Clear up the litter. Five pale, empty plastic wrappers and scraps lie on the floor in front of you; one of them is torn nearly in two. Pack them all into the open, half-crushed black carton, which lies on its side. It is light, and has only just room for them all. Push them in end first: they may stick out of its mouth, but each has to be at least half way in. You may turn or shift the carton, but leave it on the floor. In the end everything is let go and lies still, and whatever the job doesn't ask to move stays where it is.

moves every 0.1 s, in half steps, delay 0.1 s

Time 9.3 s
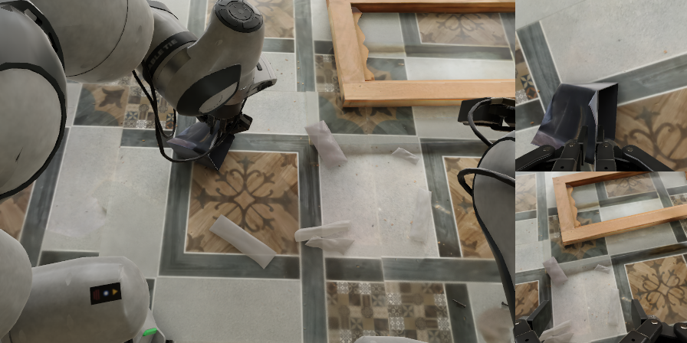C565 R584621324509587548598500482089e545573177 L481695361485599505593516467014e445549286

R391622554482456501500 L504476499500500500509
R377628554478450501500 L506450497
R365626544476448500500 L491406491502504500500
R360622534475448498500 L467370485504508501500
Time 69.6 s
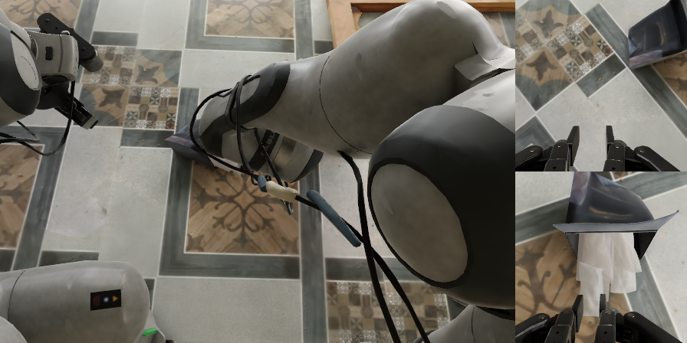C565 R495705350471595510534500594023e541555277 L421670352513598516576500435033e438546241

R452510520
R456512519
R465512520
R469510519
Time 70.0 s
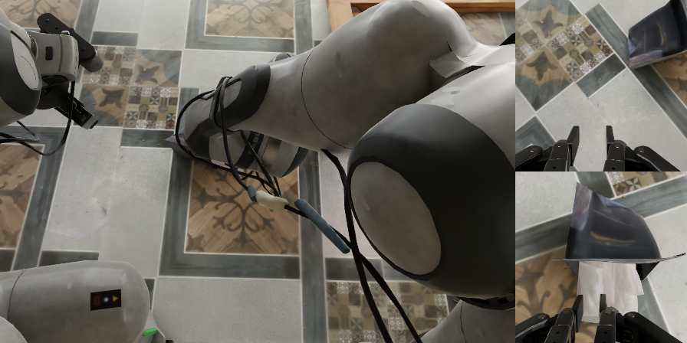C565 R488705353471595510533500594023e539557279 L421670352513598516576500435033e438546241

R472510517
R474508514
R476508512
R477506510
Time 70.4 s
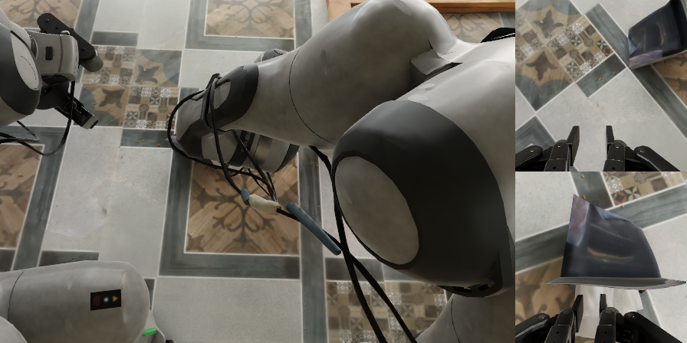C565 R484706355471595510534500594023e537559281 L421670352513598516576500435033e438546241

R481506509
R483506509
R485506506
R487506506
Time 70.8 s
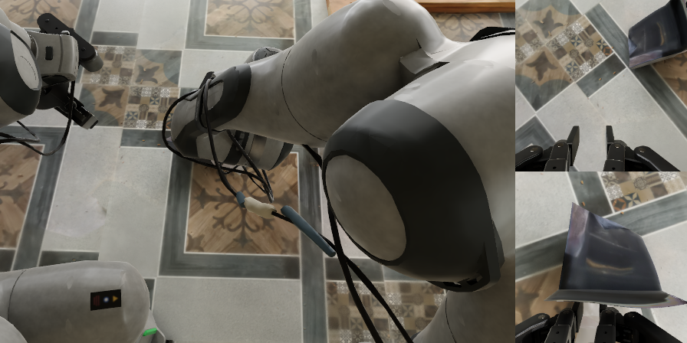C565 R481706356471595510534500594023e536560282 L421670352513598516576500435033e438546241

R488506504
R488504504
R492504503
R494504503
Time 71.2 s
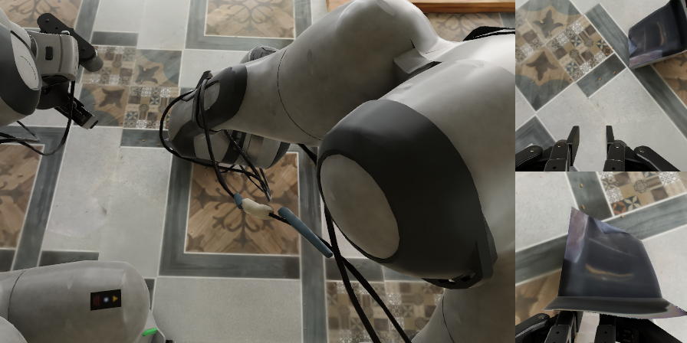C565 R480706357471595510534500594023e535560282 L421670352513598516576500435033e438546241

R496504503
R496504501
R496504501
R498504500
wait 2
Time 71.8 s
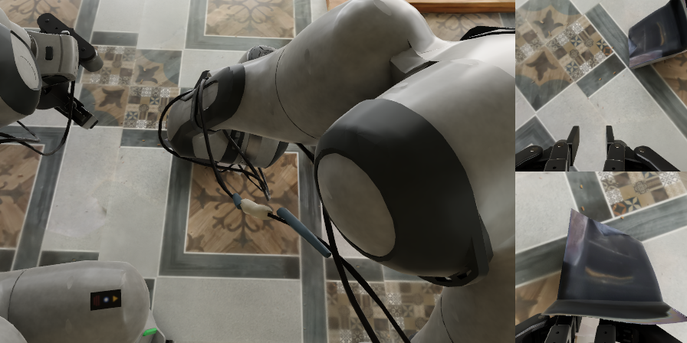C565 R479707357471595510534500594023e535560283 L421670352513598516576500435033e438546241

hold
hold
hold
R500498500500498500514
R500498500500498500511
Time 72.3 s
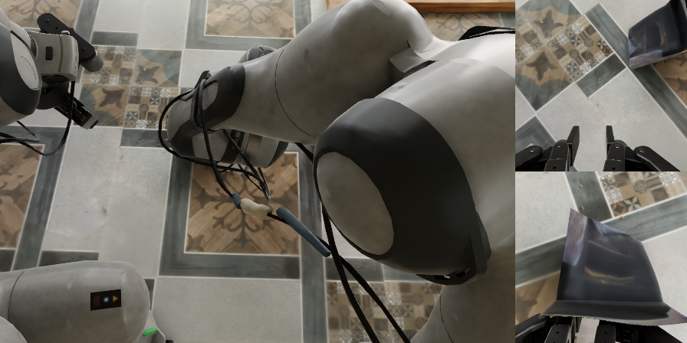C565 R479707357471595510534501594023e535561283 L421670352513598516576500435033e438546241

R500500500500498500511
R500500500500500500505
hold
hold
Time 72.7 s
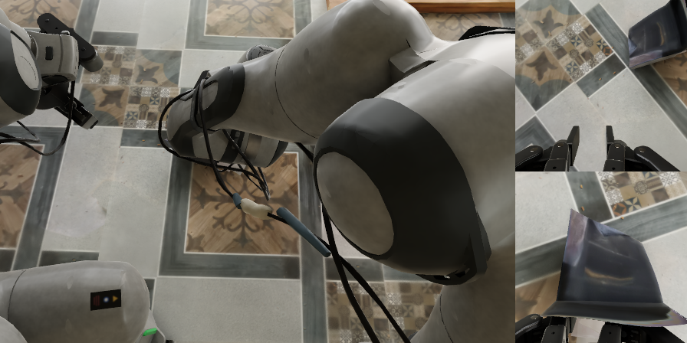C565 R479707357471595510534501594034e535560282 L421670352513598516576500435033e438546241

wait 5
R517478493
R534456486
R557422475500500500526
R577394462502498500526
R582388455502498500540
R579394451502496498540
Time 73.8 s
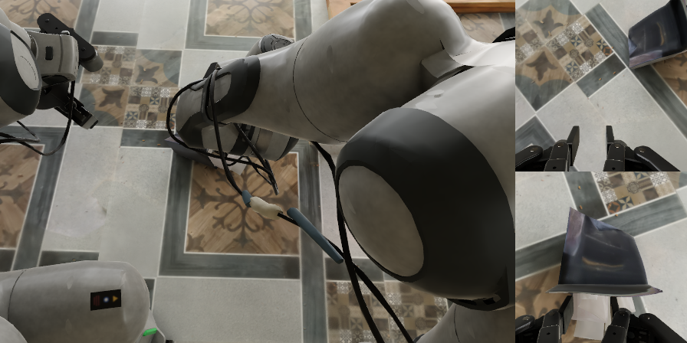C565 R483701357470595510535501594045e537557279 L421670352513598516576500435033e438546241

R558426456502496498534
R537456464502496498525
R522480472502498498516
R515494479502498498507
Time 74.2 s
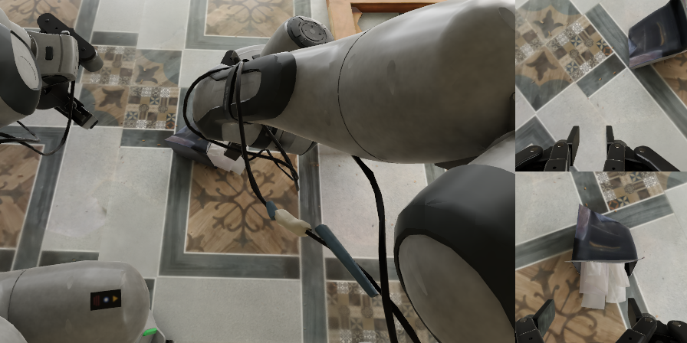C565 R491689353470595510534501594086e543550266 L421670352513598516576500435033e438546241

R514498484
R512496486
R509494491
R507492495
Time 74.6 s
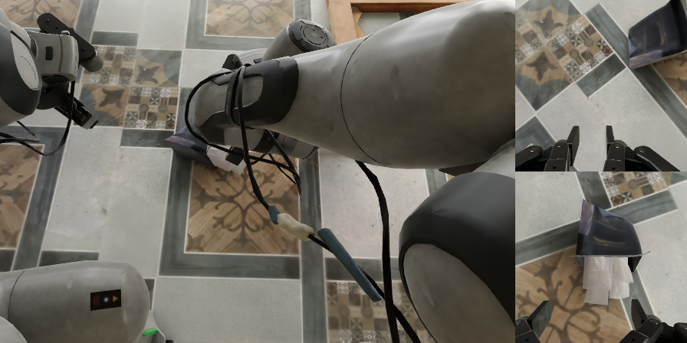C565 R492689352471595509534501594089e543550265 L421670352513598516576500435033e438546241

R504492497
R502496500
hold
hold
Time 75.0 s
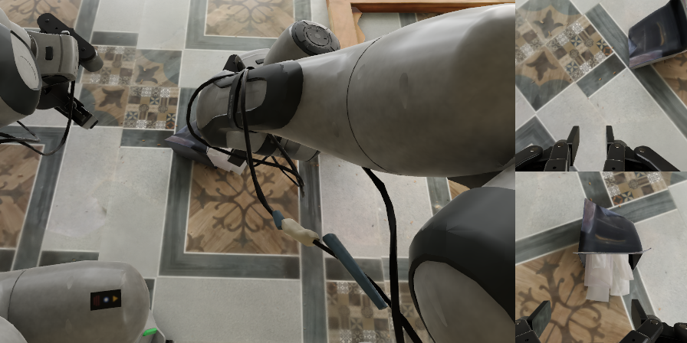C565 R493688351471595510533500594089e544549263 L421670352513598516576500435033e438546241

R499504504
R499502504
R499502504
R499504504
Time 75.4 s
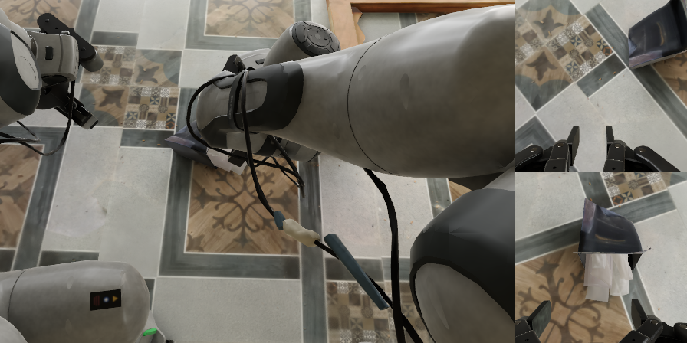C565 R493688351471595510533500594089e544549263 L421670352513598516576500435033e438546241

R498504502
R498504502
R498504502
R498504502
R498504502
R498504502
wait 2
R496498503
R496498503
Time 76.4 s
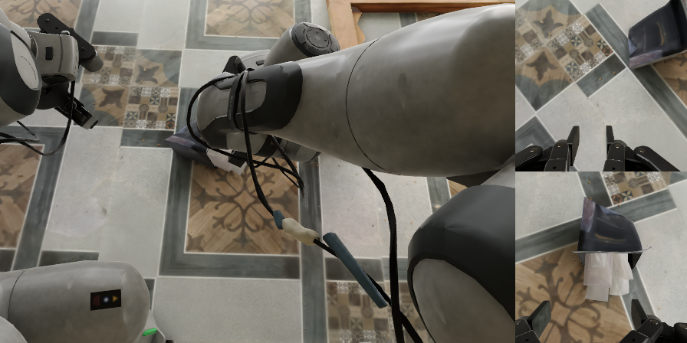C565 R493688351471595510533500594089e544549264 L421670352513598516576500435033e438546241

R496498503
R496498503
hold
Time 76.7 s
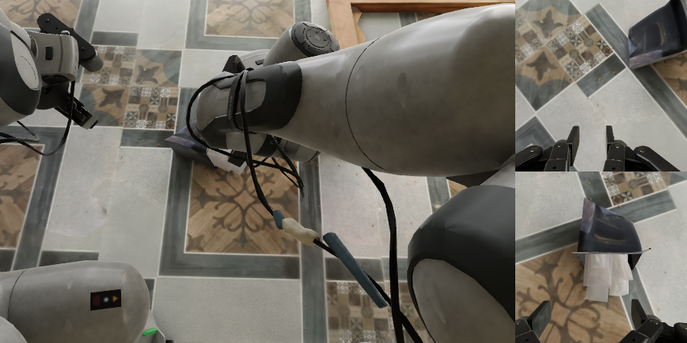C565 R493688351471595510533500594089e544549264 L421670352513598516576500435033e438546241

done
